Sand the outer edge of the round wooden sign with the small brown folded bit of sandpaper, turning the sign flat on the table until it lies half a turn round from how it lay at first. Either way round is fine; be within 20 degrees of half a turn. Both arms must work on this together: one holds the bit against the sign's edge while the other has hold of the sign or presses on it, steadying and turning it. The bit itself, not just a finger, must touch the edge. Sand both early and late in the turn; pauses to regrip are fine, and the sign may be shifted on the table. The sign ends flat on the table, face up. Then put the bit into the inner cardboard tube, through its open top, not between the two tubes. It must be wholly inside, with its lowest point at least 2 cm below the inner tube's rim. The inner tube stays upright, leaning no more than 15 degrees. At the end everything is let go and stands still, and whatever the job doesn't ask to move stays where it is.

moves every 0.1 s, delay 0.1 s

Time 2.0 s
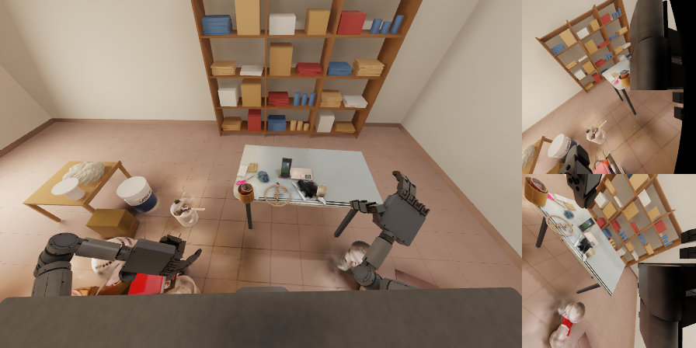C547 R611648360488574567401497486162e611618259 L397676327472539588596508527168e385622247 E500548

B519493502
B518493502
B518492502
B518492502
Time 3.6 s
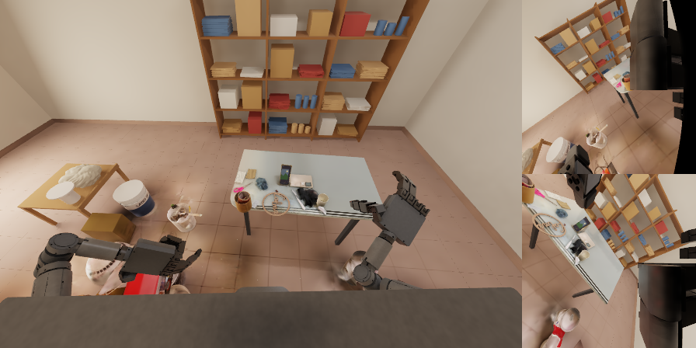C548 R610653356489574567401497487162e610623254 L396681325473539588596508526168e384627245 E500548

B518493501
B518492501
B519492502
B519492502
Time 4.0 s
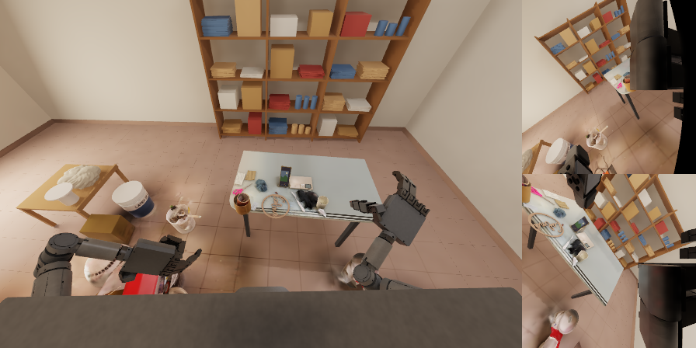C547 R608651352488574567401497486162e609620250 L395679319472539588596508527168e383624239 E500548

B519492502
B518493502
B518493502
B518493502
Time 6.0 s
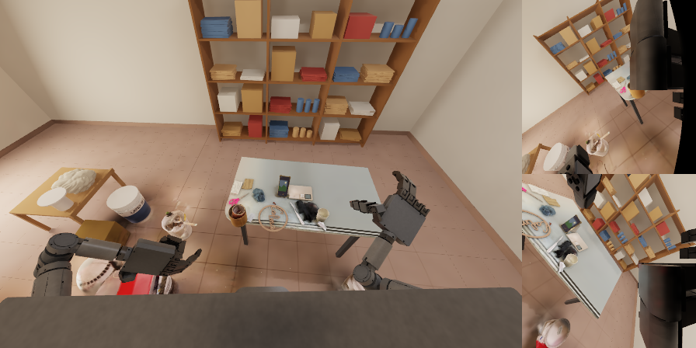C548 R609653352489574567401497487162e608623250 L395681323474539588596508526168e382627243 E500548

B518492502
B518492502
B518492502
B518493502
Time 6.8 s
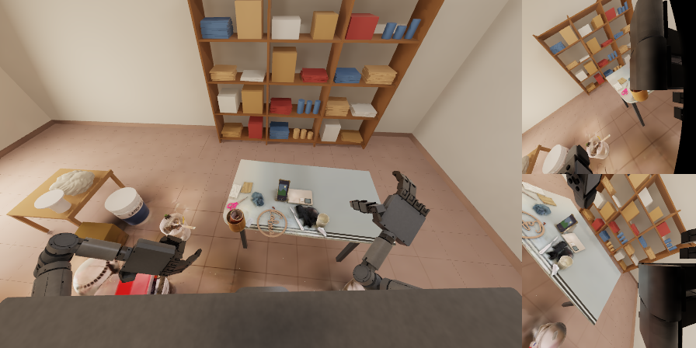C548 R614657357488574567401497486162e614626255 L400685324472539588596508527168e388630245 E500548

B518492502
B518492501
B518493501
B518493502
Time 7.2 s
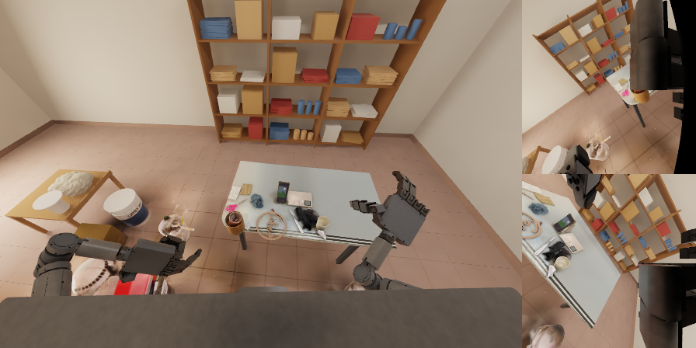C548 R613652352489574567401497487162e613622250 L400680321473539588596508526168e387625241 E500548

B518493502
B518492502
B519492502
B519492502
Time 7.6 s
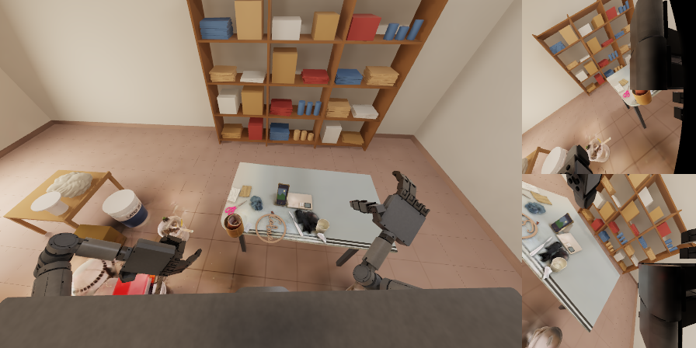C547 R612653354488574567401497486162e612623252 L398681322472539588596508527168e386627242 E500548

B519492502
B518493502
B518493502
B518493502
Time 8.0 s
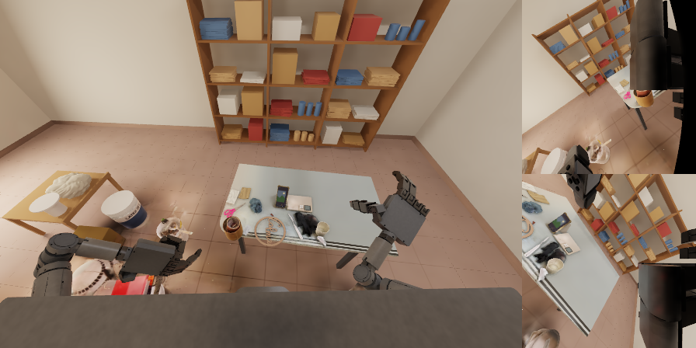C548 R612651352489574567401497487162e611620251 L398679322473539588596508526168e385624243 E500548

B518492502
B518492502
B518492502
B518492502
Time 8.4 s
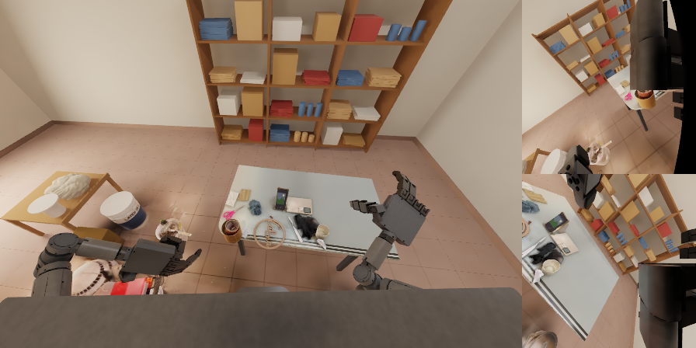C548 R611658354487574566401497485162e613627252 L398686319471539587596508528168e387631239 E500548

B518493502
B519493501
B519493502
B519492502
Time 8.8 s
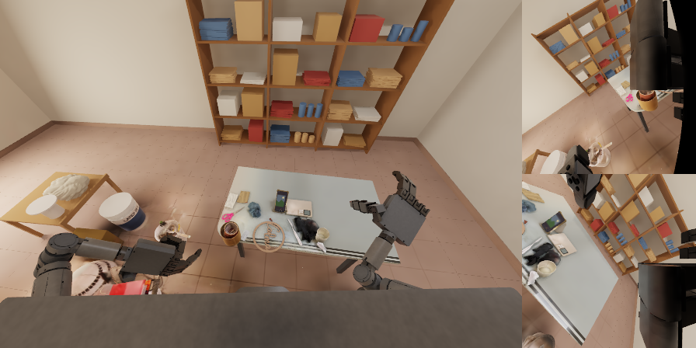C547 R611651353489574567401497487162e611621251 L398679322473539588596508526168e385624242 E500548

B518492502
B518492502
B518492502
B518493502
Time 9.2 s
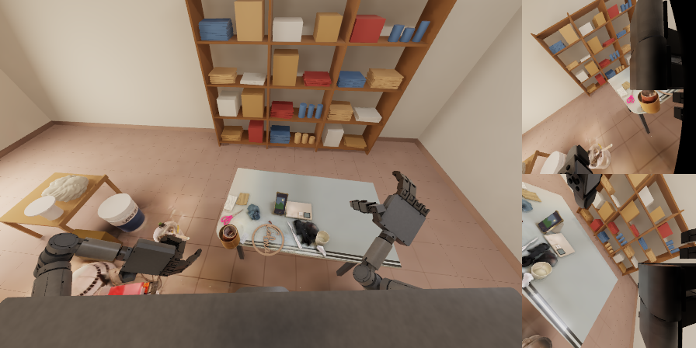C548 R614656352489574567401497486162e614625251 L401684321473539588596508527168e388629241 E500548

B518493502
B518493502
B518492502
B518492502
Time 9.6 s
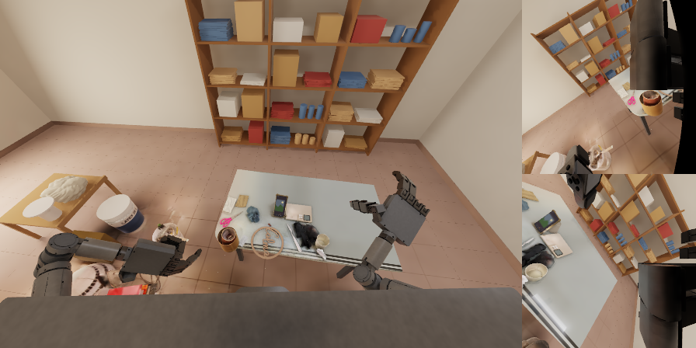C548 R613653353489574567401497486162e613622251 L400681321473539588596508527168e387626242 E500548

B518492502
B518492502
B519493502
B519493502
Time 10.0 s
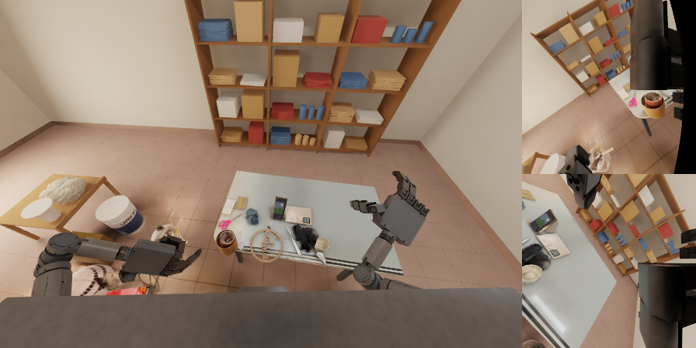C548 R614649357488574567401497486162e614619255 L401677325472539588596508527168e388623246 E500548

B519493502
B518492501
B518492502
B518492502
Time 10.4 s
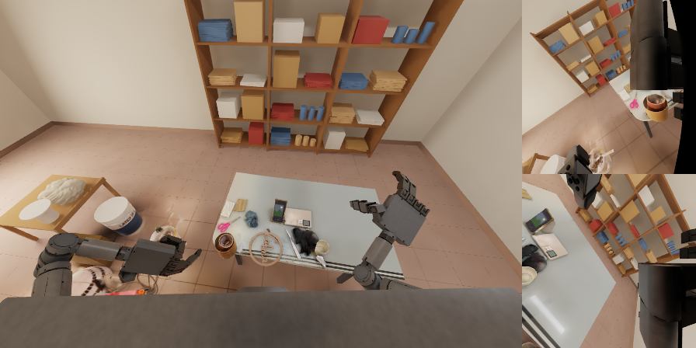C548 R614657352488574567401497486162e614626251 L401685320472539588596508527168e388630241 E500548

B518492502
B518493502
B518493502
B518493502
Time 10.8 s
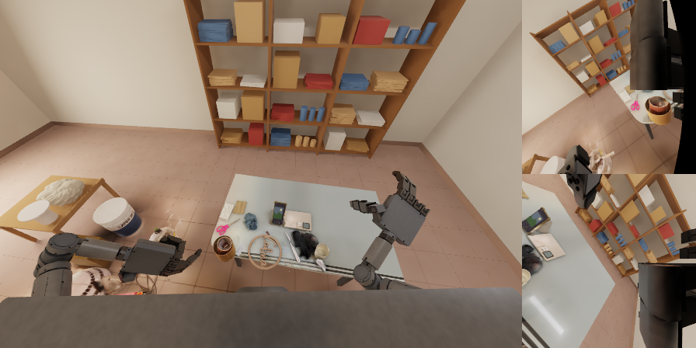C548 R613651351489574567401497488162e612621250 L399680322474539588596508526168e385625243 E500548

B518492502
B519492502
B519492502
B519492502
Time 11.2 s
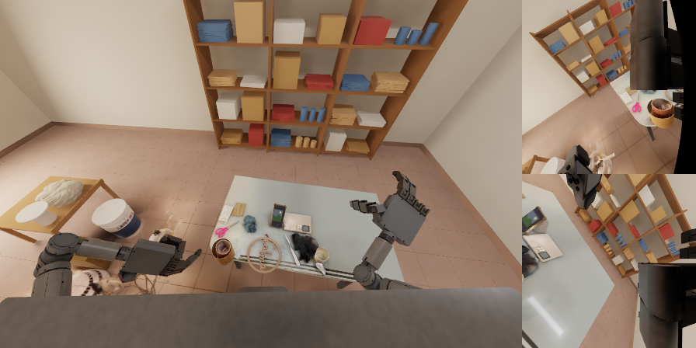C548 R612653354488574567401497485162e613622252 L398681320472539588596508528168e387626241 E500548

B518492502
B518493502
B518493501
B514494501
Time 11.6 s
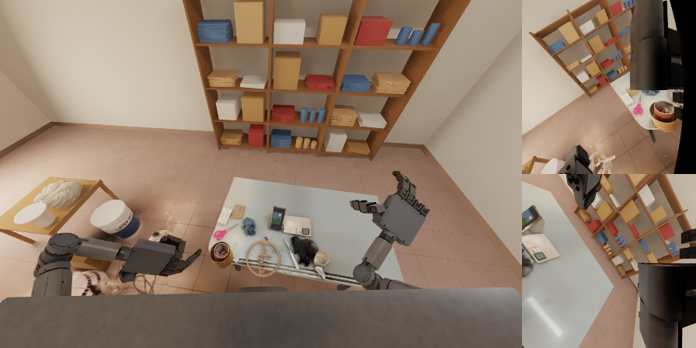C548 R614653354488574567401497486162e614623252 L400681322472539588596508527168e388627242 E500548

B509496501
B505497501
hold
hold
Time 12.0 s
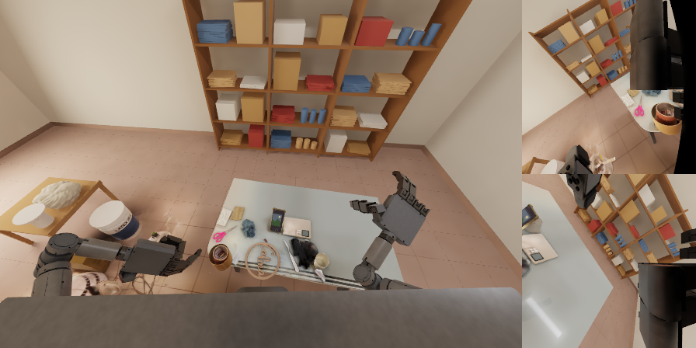C547 R616651351489574567401497487162e615620250 L402679322473539588596508526168e388624243 E500548

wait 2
L501500501e500500501
L505501502501503501500e501500502
L511503503502506503500e502499503
L516504505503508504500e503499504
L521504506504512506500e504499506
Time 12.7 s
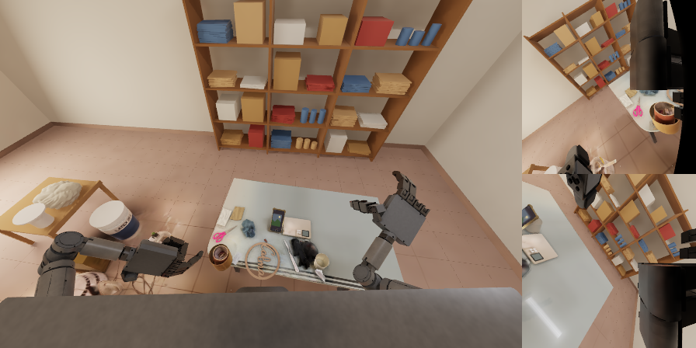C547 R616651351489574567401497487162e615620250 L405680322478537590598510520168e389624243 E500548

L526504507505514507500e505498508
L530504508506517508500e506498508
L533504507507520509500e506498509
L536502508509522510500e506497509
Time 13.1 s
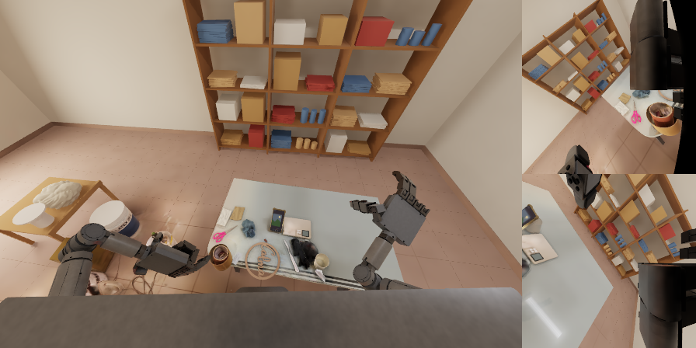C547 R616651351489574567401497487162e615620250 L418682326500526597597523494168e391623247 E500548

L539501508511524511500e506497509
L542500507513527512500e506496510
L543497506515529513500e506496511
L543496504516531514500e506495511
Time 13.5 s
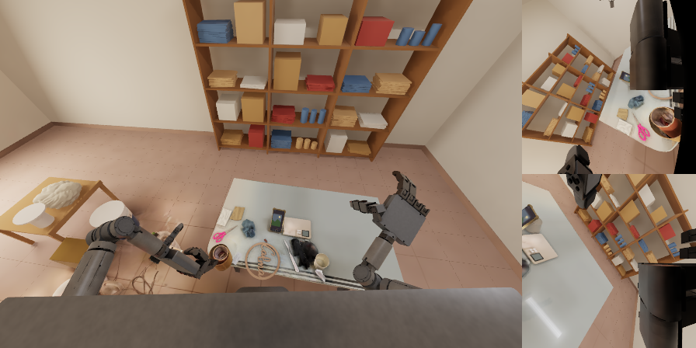C547 R616651351489574567401497487162e615620250 L436683329536511593582545463168e394622252 E500548

L543494503517534515500e506495512
L544492503519535516500e505494513
L543491501521536516500e504494512
L541489498522538516500e503493512
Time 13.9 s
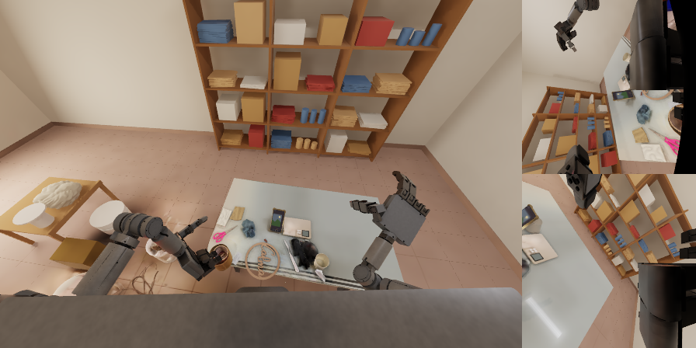C547 R616651351489574567401497487162e615620250 L454680330578502562541574446168e396620257 E500548

L540488496523538518500e502493513
L537488495524538519500e502492514
L535487494524539519500e501492514
L532488492524539519500e500491514
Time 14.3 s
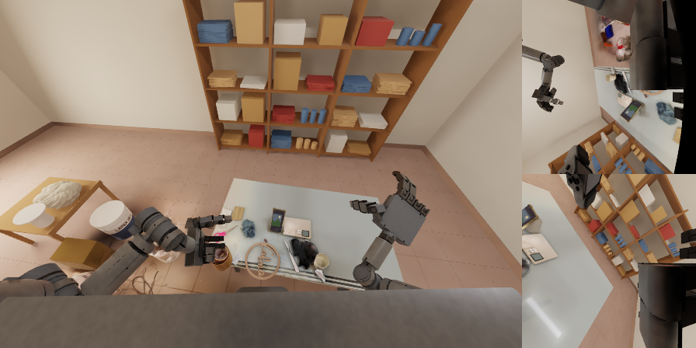C547 R616651351489574567401497487162e615620250 L469676329598513517494593464168e397617261 E500548

L529488491525538519500e499491514
L524489490525537520500e498491514
L521489490525536520500e499491514
L519489490526534520500e498490514
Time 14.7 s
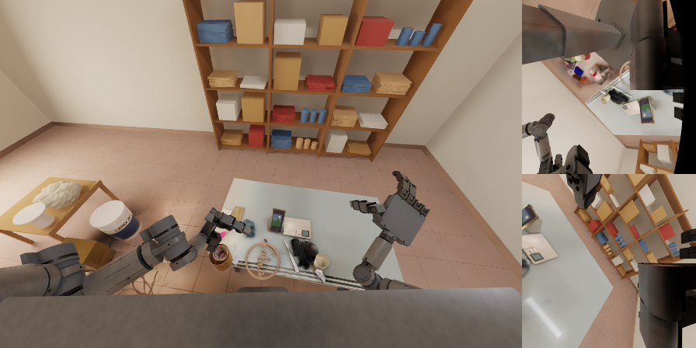C547 R616651351489574567401497487162e615620250 L481670324581550468455587522168e396613268 E500548

L516491490525532519500e499490513
L514492489525531519500e498490513
L511492490524528517500e498490512
L509493491522526516500e498491512
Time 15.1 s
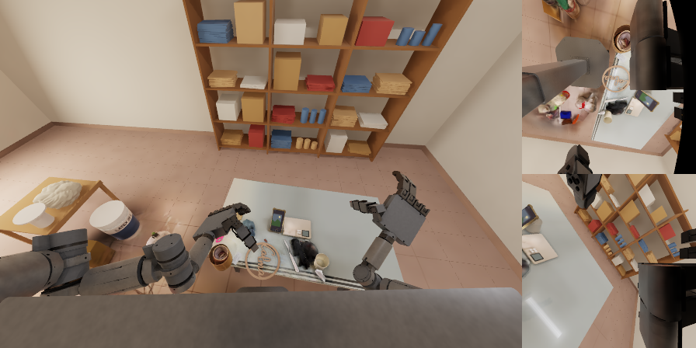C547 R616651351489574567401497487162e615620250 L487667321548579462455560566168e396609273 E500548

L507493492520522515500e499491511
L506494492519520513500e499492510
L504495493517518512500e498493508
L503496495514514510500e499493507
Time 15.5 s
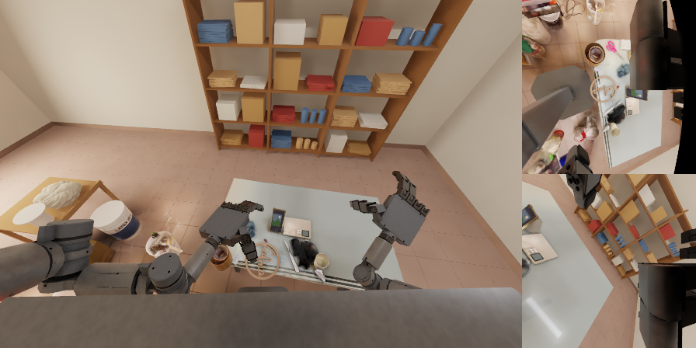C547 R616651351489574567401497487162e615620250 L490664317518596478472527592168e395606277 E500548

L503497495511511507500e499494506
L502498496508508505500e499496504
L501499498504505503500e499497502
Le499499501
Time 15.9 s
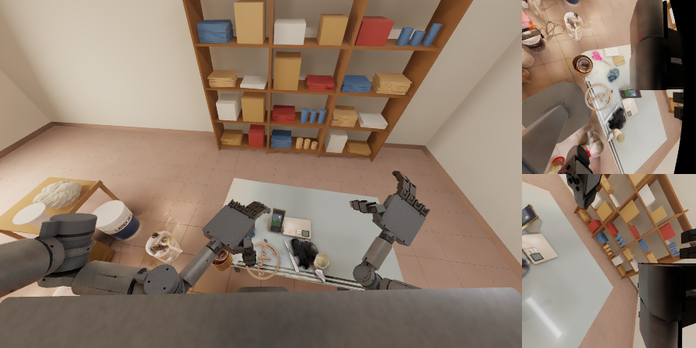C547 R616651351489574567401497487162e615620250 L491663316505599491486510598168e395604280 E500548

hold
hold
hold
hold
L500500500500500500460
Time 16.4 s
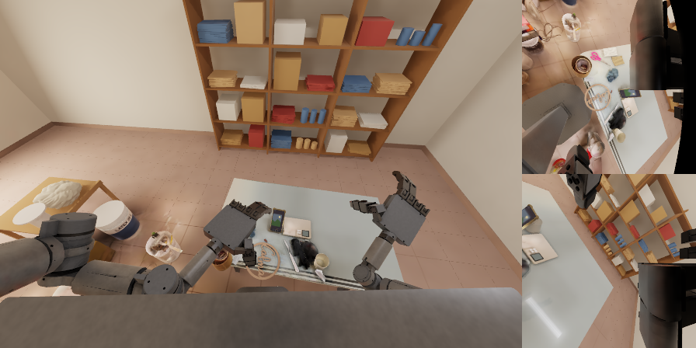C547 R616651351489574567401497487162e615620250 L491663315505599491486510599168e395603280 E500548

L500500500500500500460
L500500500500500500460
L500500500500500500460
L500499500500500500460
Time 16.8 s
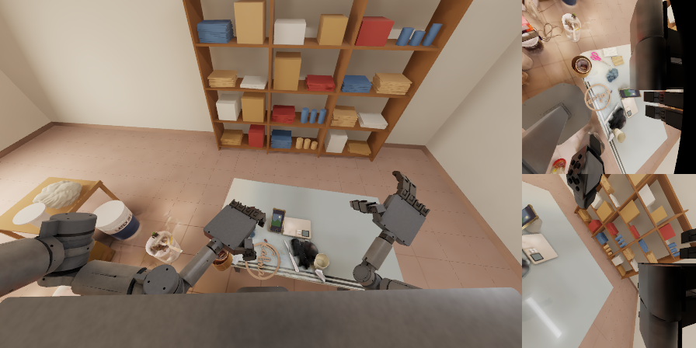C547 R616651351489574567401497487162e615620250 L491663315505599491486510599090e395603280 E500548

L500499500500500500476
L500500500500500500495
hold
hold
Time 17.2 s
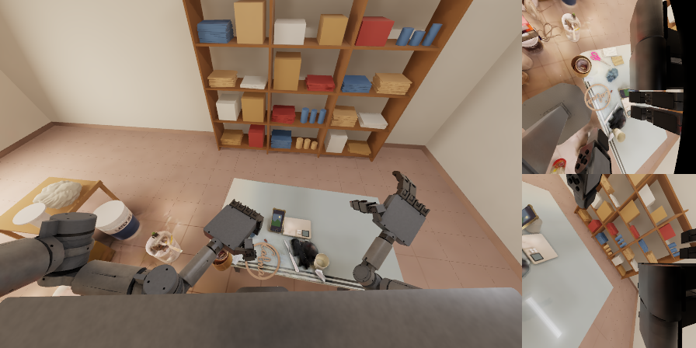C547 R616651351489574567401497487162e615620250 L491663315505599491486509599066e395603280 E500548

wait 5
B505499499
B510498499
B515498499
B518497499
B519497499
B519497499
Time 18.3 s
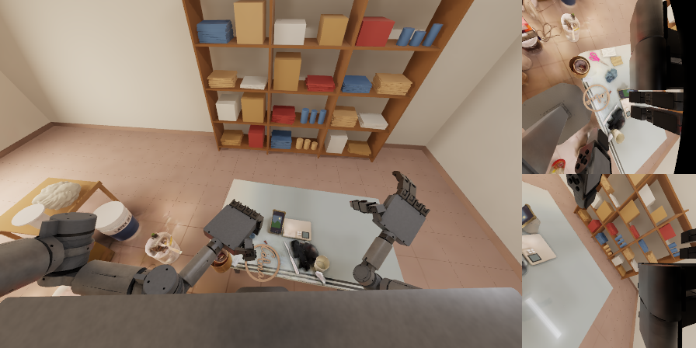C548 R612656352489574567401497487162e612625250 L488667315505599491486509599066e392608279 E500548

B519497499
B519497499
B519497499
B519497498
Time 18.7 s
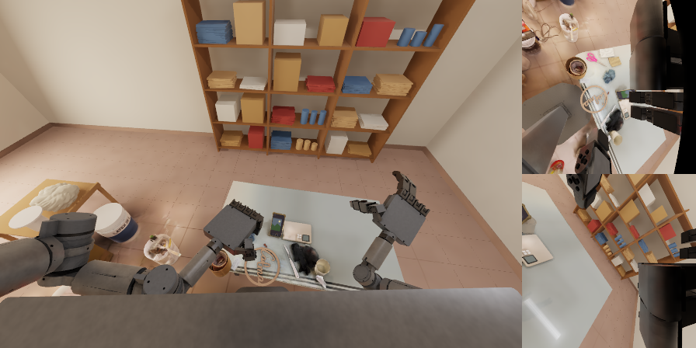C548 R611653353489574567401497487162e611623251 L487665316505599491486509599066e391606280 E500548

B519496498
B519496498
B519496498
B518497499
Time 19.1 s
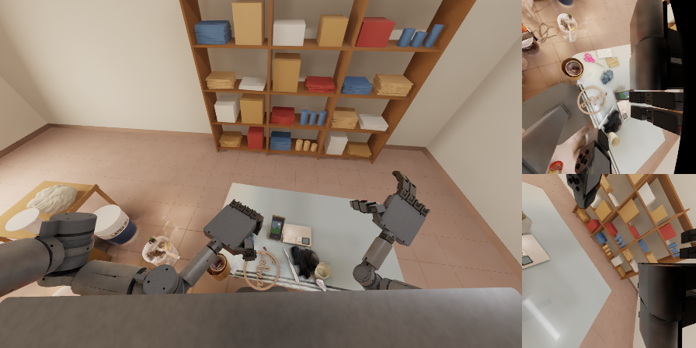C548 R612652354488574567401497486162e612622252 L488664317505599491485509598066e392605280 E500548

B518497499
B518497499
B519497498
B519497498
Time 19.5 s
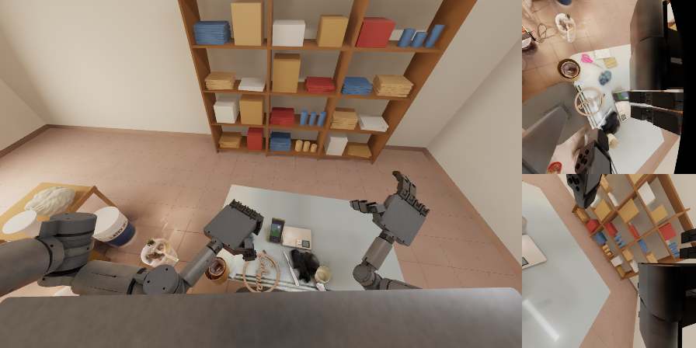C548 R611655352489574567401497487162e610624250 L487666315505599491486509599066e390607279 E500548

B519497498
B519496499
B519496499
B519496499
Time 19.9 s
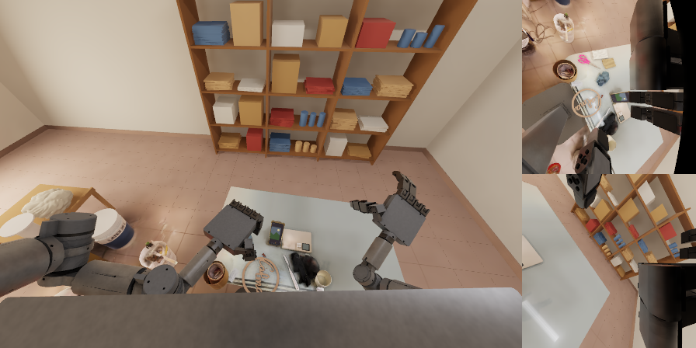C547 R611648357489574567401497487162e610618255 L487660321505599491486509599066e390601285 E500548

B519497498
B519497498
B519497498
B519497498
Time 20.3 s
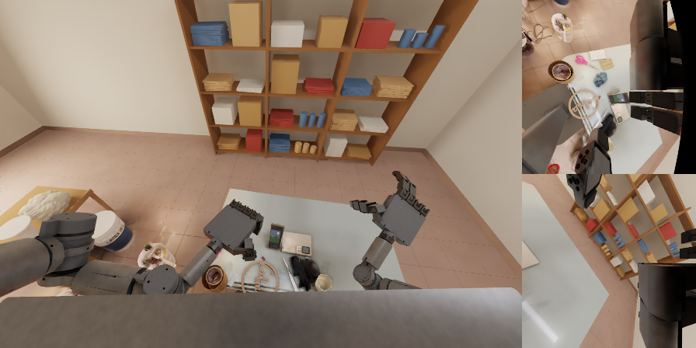C547 R608651356488574567401497486162e608621255 L484663319505599491485509598066e387604282 E500548

B519497499
B519497499
B519496499
B519496499
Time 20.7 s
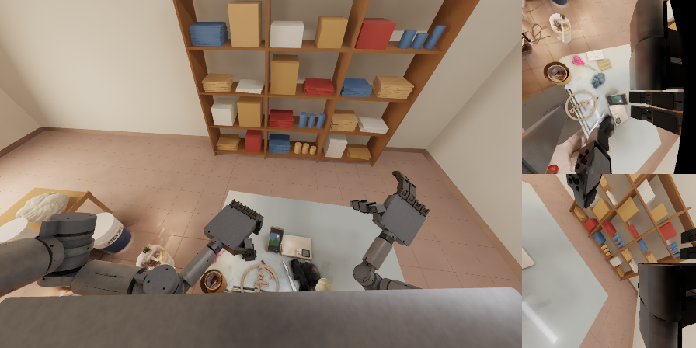C547 R611652352489574567401497487162e610622250 L487664316505599491486509599066e390605280 E500548

B519496498
B519497498
B519497498
B519497498
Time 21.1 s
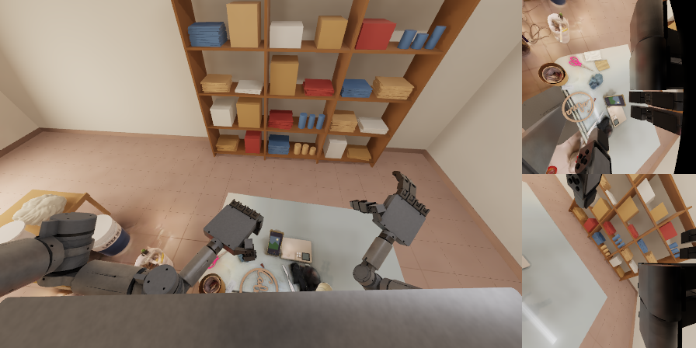C547 R612653348489574567401497487162e612623246 L488665312505599491486509599066e391606276 E500548

B519497499
B514497499
B509498499
hold
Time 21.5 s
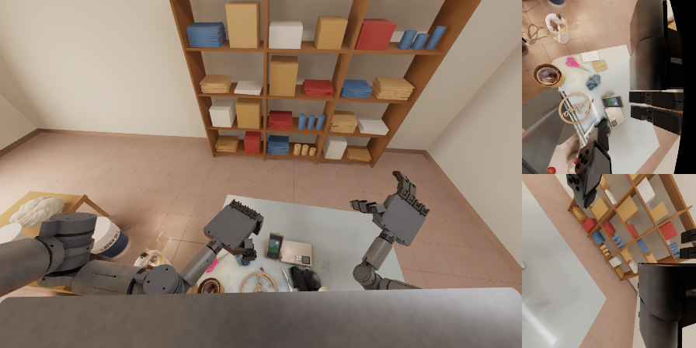C548 R611651353488574567401497486162e611621251 L488663315505599491485509598066e391603278 E500548

hold
hold
hold
R495501497499498499494 L500504500
R491503493498496499494 L500507499
